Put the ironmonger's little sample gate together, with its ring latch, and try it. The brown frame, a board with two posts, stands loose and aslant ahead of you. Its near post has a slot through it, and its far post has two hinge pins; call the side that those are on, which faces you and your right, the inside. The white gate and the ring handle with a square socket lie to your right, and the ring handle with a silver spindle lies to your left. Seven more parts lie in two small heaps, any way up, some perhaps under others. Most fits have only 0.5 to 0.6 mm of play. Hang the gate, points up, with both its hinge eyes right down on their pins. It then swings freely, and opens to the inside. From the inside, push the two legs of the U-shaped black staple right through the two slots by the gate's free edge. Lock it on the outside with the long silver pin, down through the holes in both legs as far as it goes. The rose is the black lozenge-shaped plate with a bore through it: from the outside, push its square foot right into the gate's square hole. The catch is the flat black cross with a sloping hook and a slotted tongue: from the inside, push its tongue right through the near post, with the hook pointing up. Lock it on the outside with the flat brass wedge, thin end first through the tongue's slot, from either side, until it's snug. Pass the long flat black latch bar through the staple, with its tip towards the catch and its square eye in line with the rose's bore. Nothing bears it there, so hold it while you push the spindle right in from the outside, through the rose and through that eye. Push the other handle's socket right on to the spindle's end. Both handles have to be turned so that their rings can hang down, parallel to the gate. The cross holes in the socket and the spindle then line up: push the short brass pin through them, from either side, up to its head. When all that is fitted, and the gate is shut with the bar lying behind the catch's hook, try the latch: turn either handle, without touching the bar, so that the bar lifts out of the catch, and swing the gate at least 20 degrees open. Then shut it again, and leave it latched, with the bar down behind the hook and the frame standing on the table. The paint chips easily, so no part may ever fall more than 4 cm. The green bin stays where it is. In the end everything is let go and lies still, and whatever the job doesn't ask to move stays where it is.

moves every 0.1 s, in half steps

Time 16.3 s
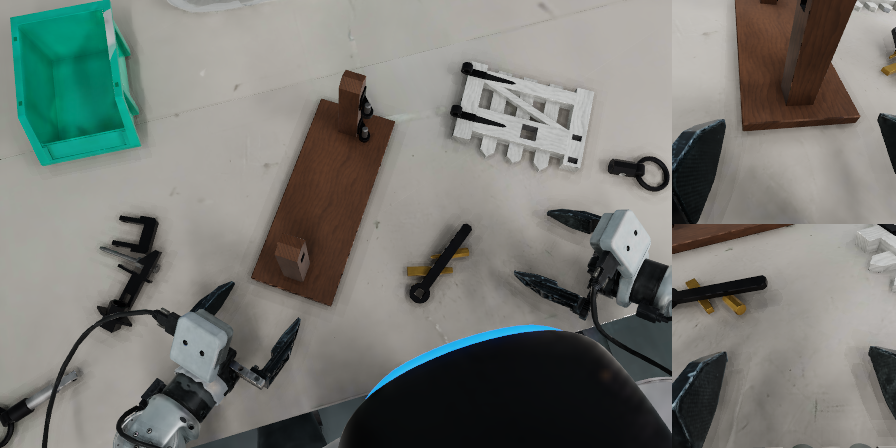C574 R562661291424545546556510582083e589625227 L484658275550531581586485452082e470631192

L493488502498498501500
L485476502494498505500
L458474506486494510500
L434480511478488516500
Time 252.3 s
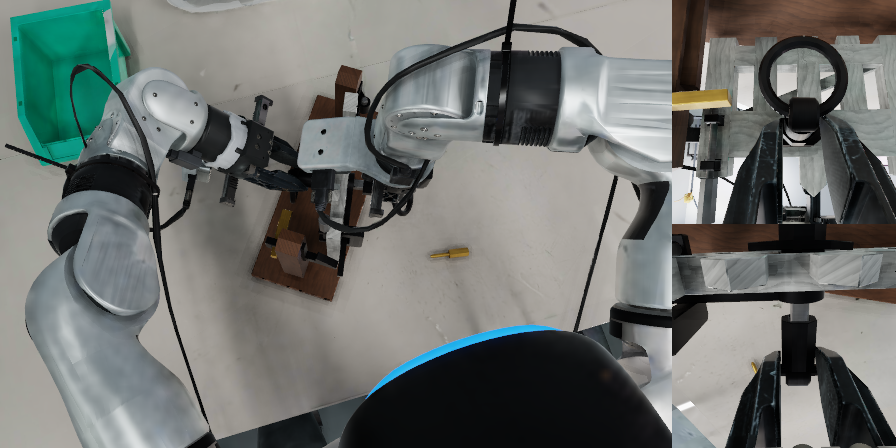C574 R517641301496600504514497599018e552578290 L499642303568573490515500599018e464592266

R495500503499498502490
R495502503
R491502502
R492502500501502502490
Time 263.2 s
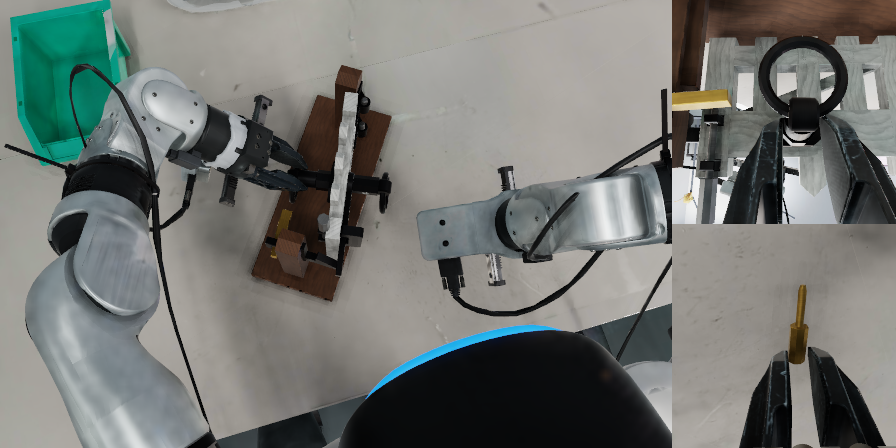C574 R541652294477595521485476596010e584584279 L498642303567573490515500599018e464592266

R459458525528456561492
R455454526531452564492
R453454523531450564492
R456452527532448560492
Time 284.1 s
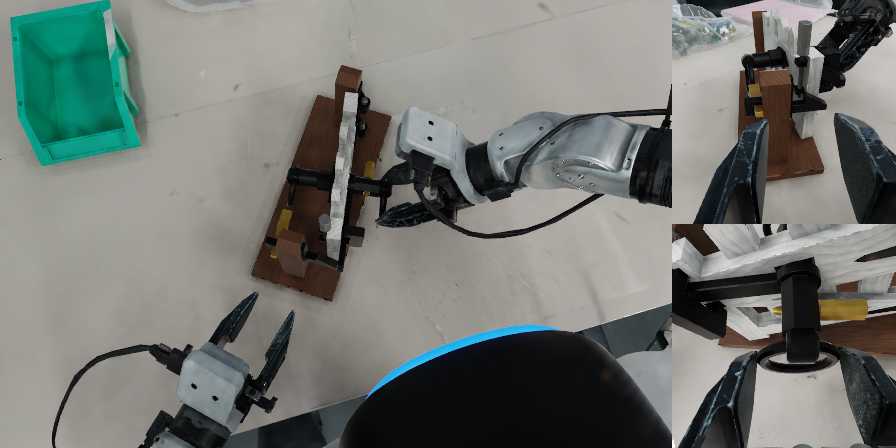C574 R516647300423563494516529594046e583593282 L489637272544515588589499455034e440595218

R482500499498520499490
R484500499500520500490
R485500500499518502490
R485498500499518502490
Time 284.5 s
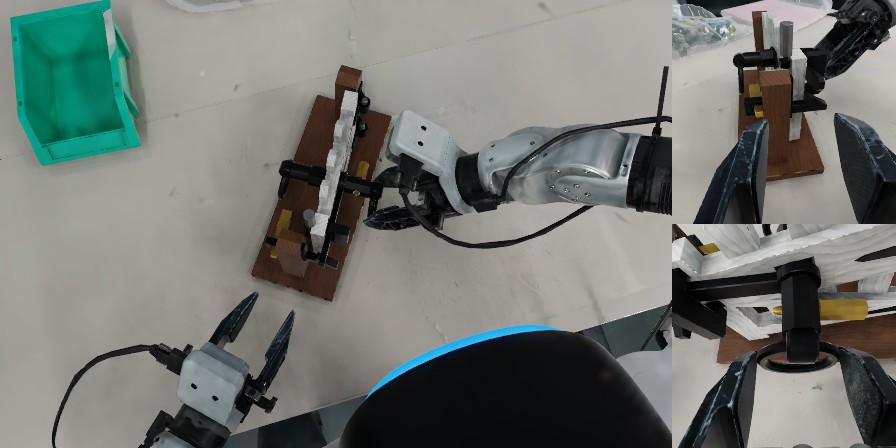C574 R513647299422563502526529592046e583594282 L489637272544515588589499455034e440595218

R487500500498514499490
R489500501498512499490
R491500502500510500490
R496500501500508500490
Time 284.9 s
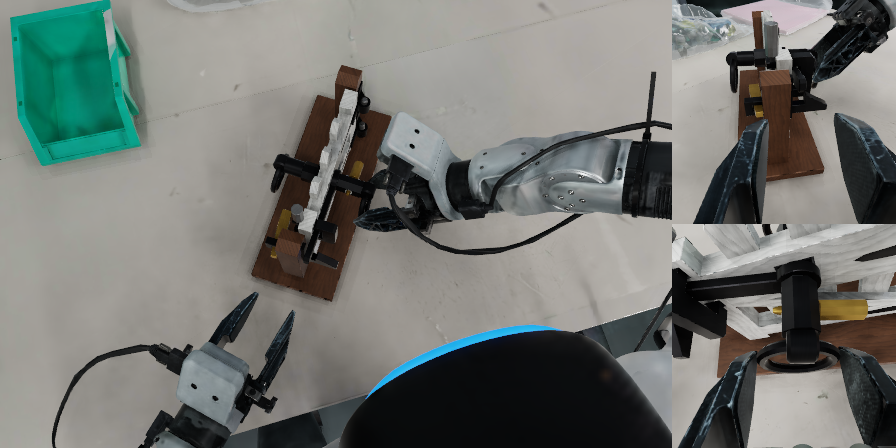C574 R511647299423563507532529590046e583594282 L489637272544515588589499455034e440595218

hold
R499500502511502497490
R501502504525500493490
R502502507532500491490
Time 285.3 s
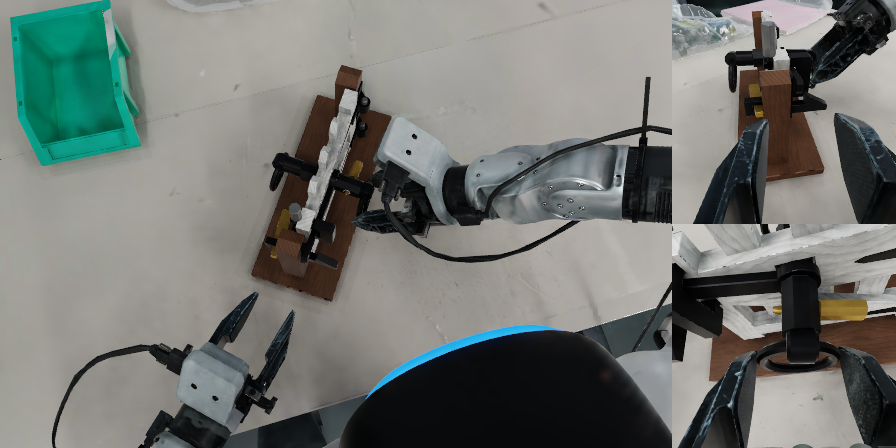C574 R511647299425565513534521591046e583594282 L489637272544515588589499455034e440595218

R504500507532500491490
R504500507528500492490
R503500505525500493490e506510495
R503500505516498494490e506510495
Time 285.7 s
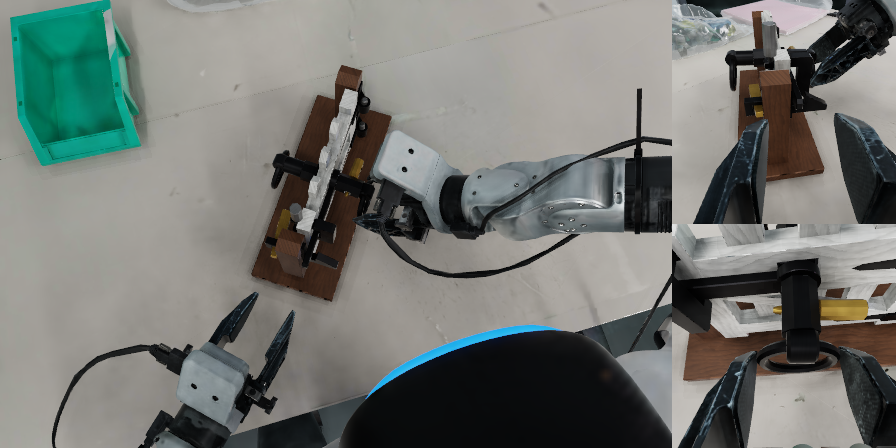C574 R512648300428565523535506593046e583595282 L489637272544515588589499455034e440595218

R501498502509498497490
hold
hold
hold
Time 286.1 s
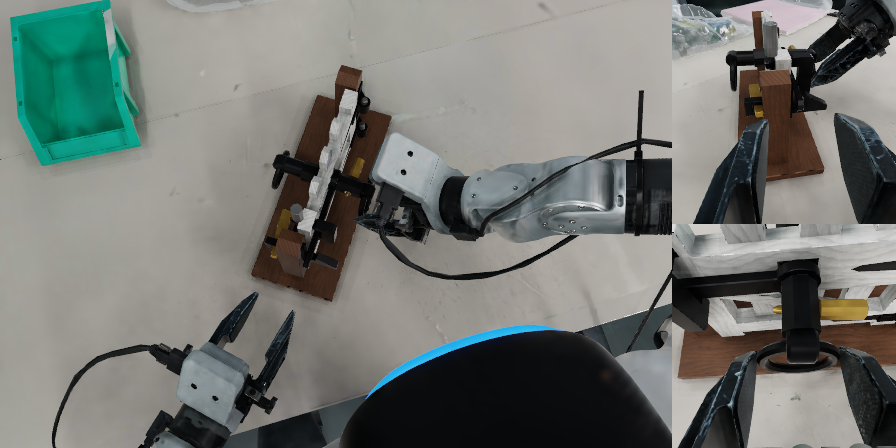C574 R512648300428565524535503594046e583596282 L489637272544515588589499455034e440595218

R498498499490500505490
R497498495477500508490
R497498495469500512490
R498498493467500511490
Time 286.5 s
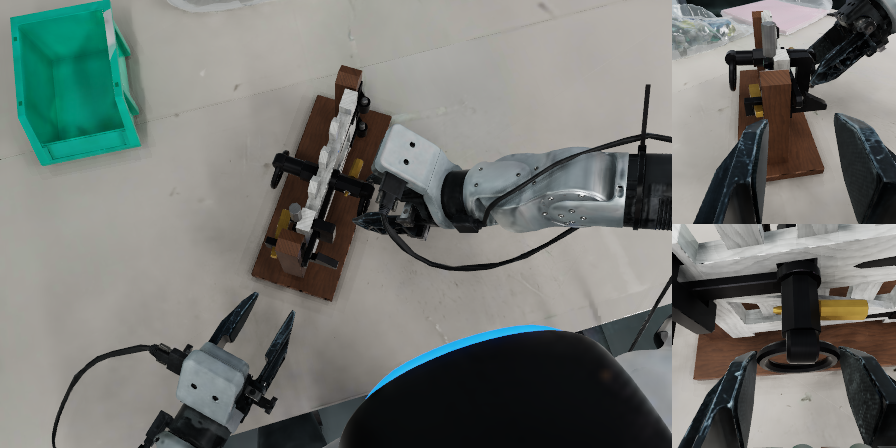C574 R511648300426565516534516593046e583596281 L489637272544515588589499455034e440595218

R497496495472500510490
R499498496475502507490
R499498498484502504490
R500500500493502502490
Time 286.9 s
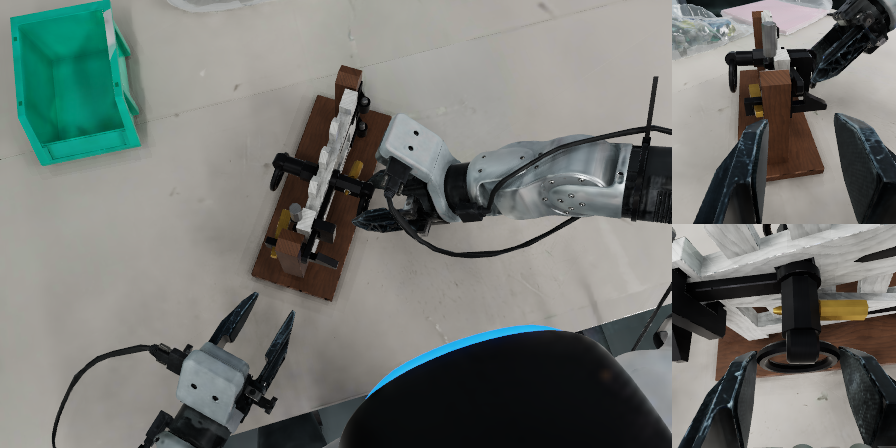C574 R511647299423563509533528590046e583596282 L489637272544515588589499455034e440595218

R513500500498488501490
R525500499498474499490
R535500502501464498490
R536500505501464498490
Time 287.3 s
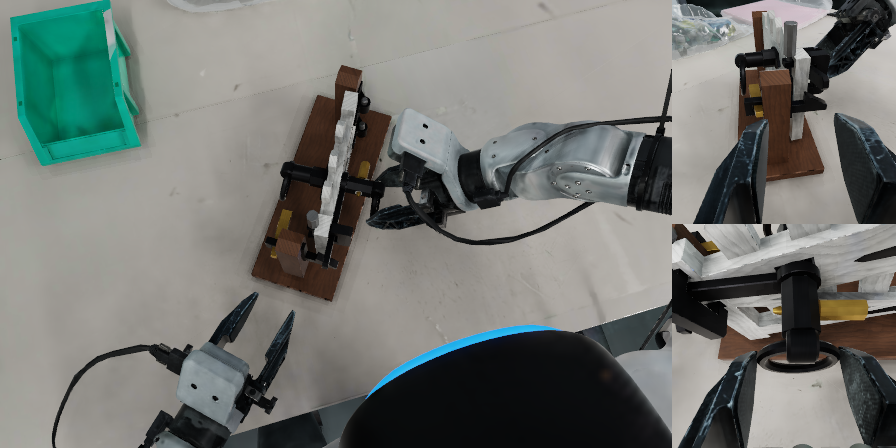C574 R515647299423563496520529593046e584595281 L489637272544515588589499455034e440595218

R534500506501466498490
R529500507500470500490
R521500506500480500490
R517500505500484500490
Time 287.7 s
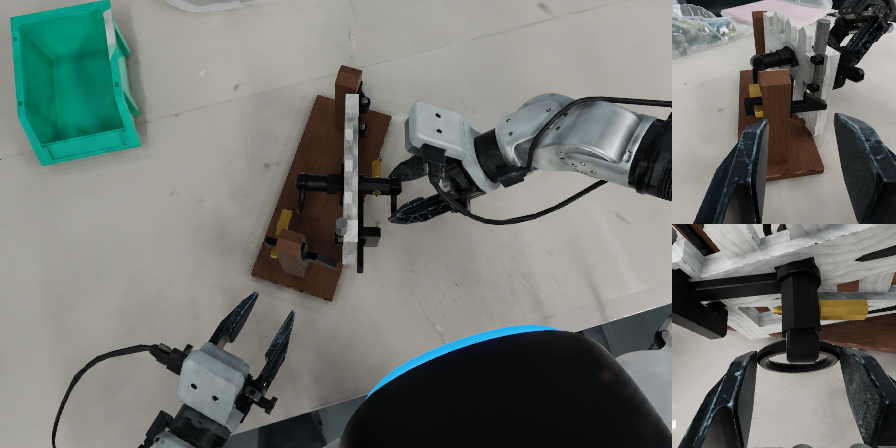C574 R519647300424563484504530595046e583595282 L489637272544515588589499455034e440595218

R517500505501484498490
R517500505501482498490
R511500505500488500490
R511498505500488500490
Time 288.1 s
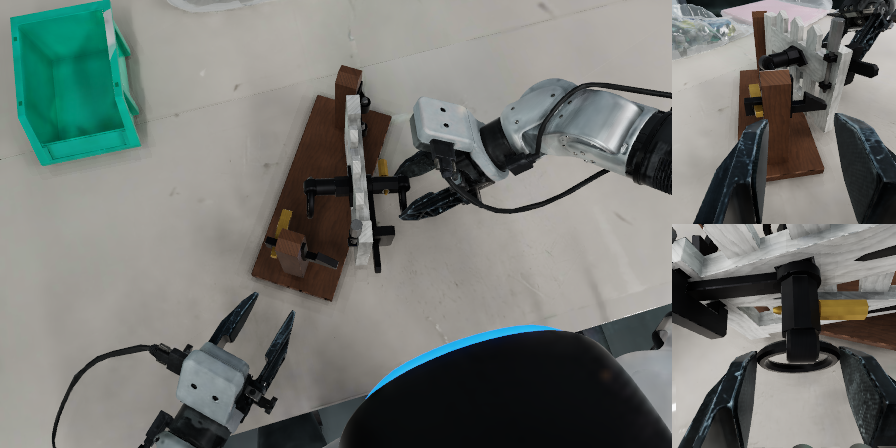C574 R522647301426563477496530595046e582595282 L489637272544515588589499455034e440595218

R513498506500486500490
R511498505500488500490
R507498504500494500490
hold
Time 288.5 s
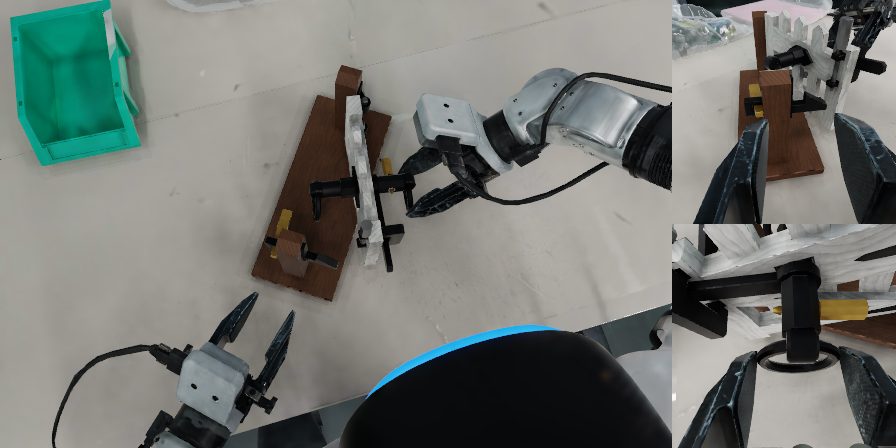C574 R523647302427563473491530595046e581595283 L489637272544515588589499455034e440595218

hold
hold
hold
hold
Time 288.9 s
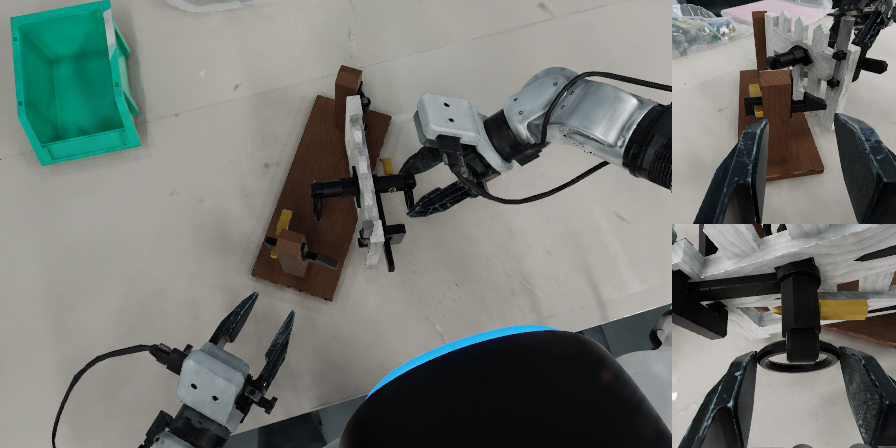C574 R523647302427563473490530595046e581595283 L489637272544515588589499455034e440595218

hold
hold
R487500496500514500490
R475500492500528500490
R467500490499538502490
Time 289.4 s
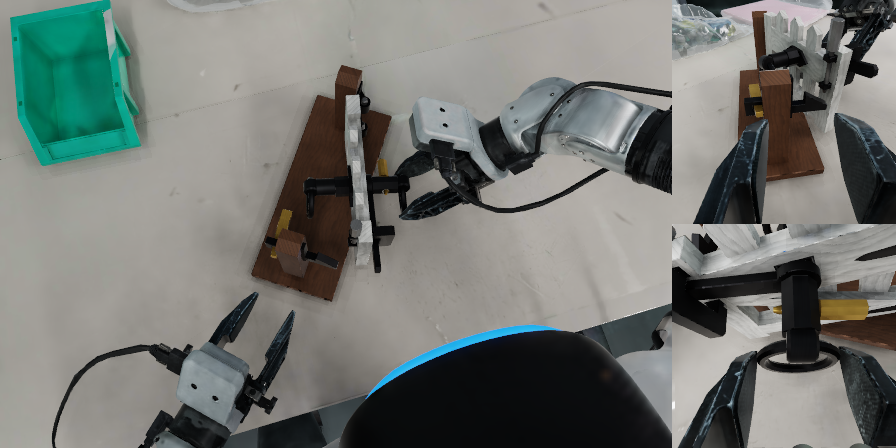C574 R521647301426564480499529596046e582595282 L489637272544515588589499455034e440595218

R467498490499538502490
R469498493499534502490
R472498496498532501490
R476498497498530501490
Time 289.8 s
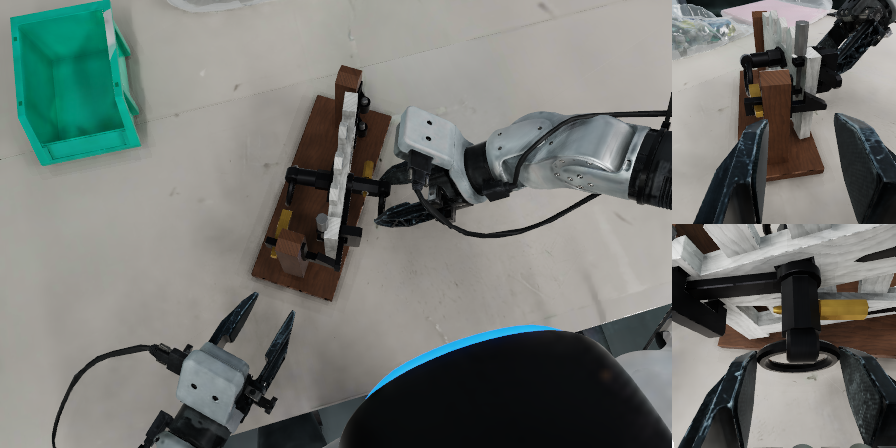C574 R516647300423563495518529594046e584595281 L489637272544515588589499455034e440595218

R478500497498526501490
R486500498498518501490
R488500498498514501490
R488500498500514500490
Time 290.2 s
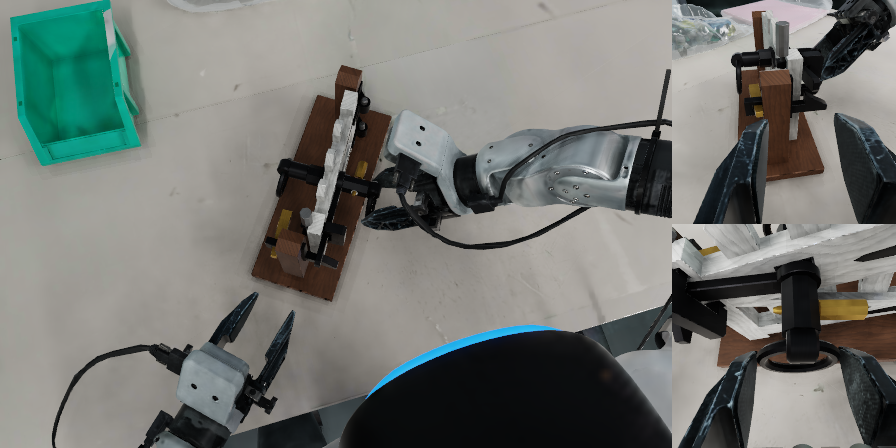C574 R513647299423563503527529592046e583595281 L489637272544515588589499455034e440595218

R488500498500514500490
R490500499499512502490
R494500498498508501490
hold
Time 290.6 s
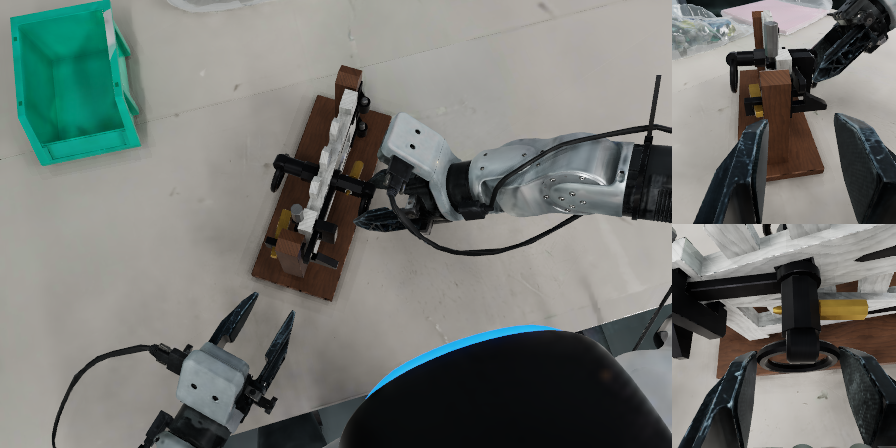C574 R511647299423563507532529590046e583596281 L489637272544515588589499455034e440595218

R499500502511502497490
R501502504523502492490
R502502507530500490490
R503502505530500490490
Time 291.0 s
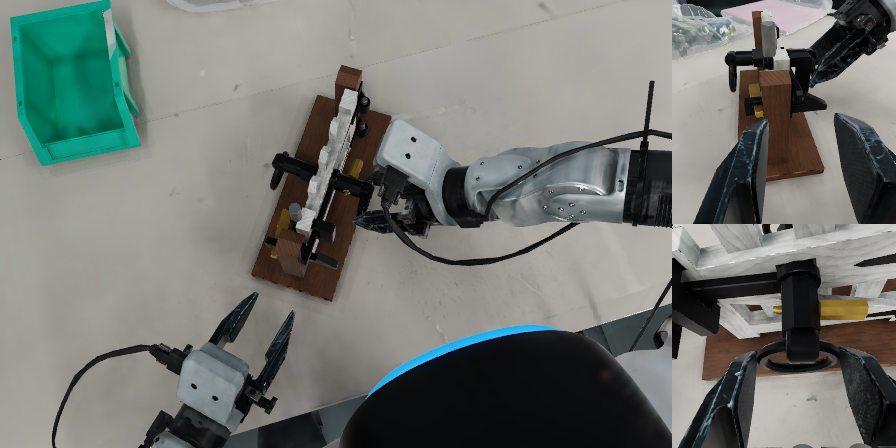C574 R511647300425565516534517593046e583596281 L489637272544515588589499455034e440595218

R503502505528500492490
R503500503525500493490
R502500501516500496490
R502500499507500498490
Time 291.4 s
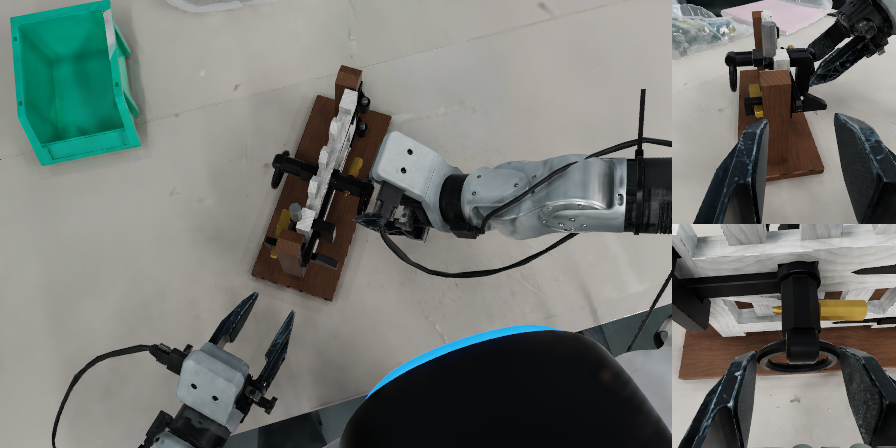C574 R512647301428565524534504594046e583596281 L489637272544515588589499455034e440595218

hold
hold
hold
R501502498500500500522
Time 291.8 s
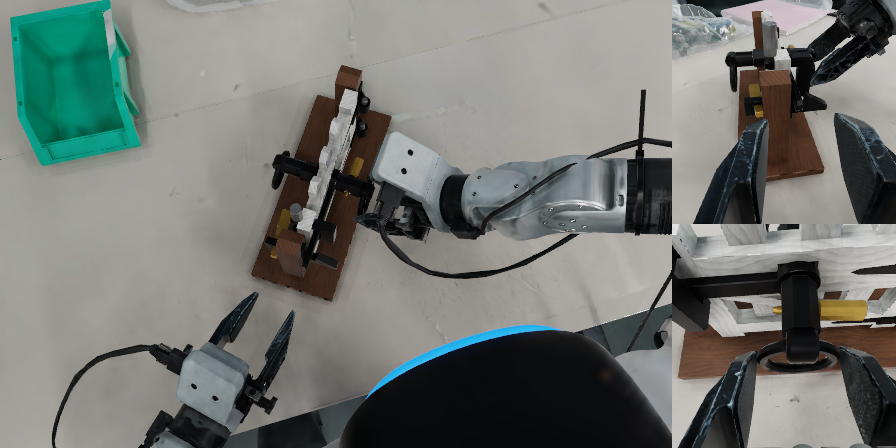C574 R512647301428565524534503594047e583596281 L489637272544515588589499455034e440595218

R501502498500500500522
R501500498500500500517
hold
R500478506
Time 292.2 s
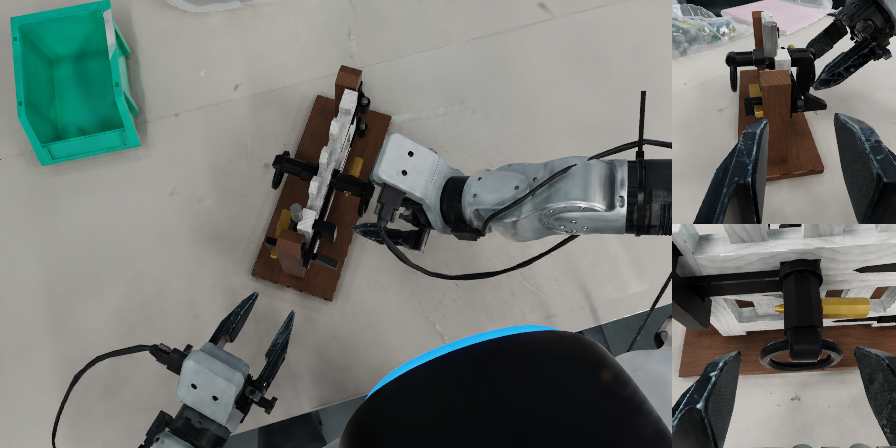C574 R512647301428565524534503594065e583595281 L489637272544515588589499455034e440595218

R501458511498500501500
R493458515495500503500
R484468512493500502500
R483488509494500500500
